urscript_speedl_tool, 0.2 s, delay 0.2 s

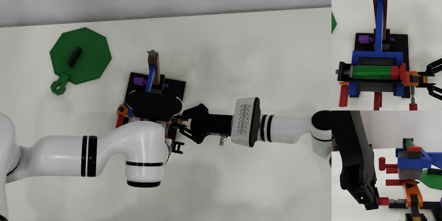R 28 934 257, -88 43 18, 19 -3 98, 12. L -6 910 197, 2 98 20, 98 1 -18, 11. Camera 1038, 0 96 29, 100 0 0

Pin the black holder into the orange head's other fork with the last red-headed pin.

speedl(in_tool([-0.001, 0.002, 0.000, 0.00, 0.00, 0.00]), a=5) # right
rq_move(255) # right
speedl(in_tool([0.026, 0.002, 0.005, 0.00, 0.00, 0.00]), a=5) # left
rq_move(255) # left
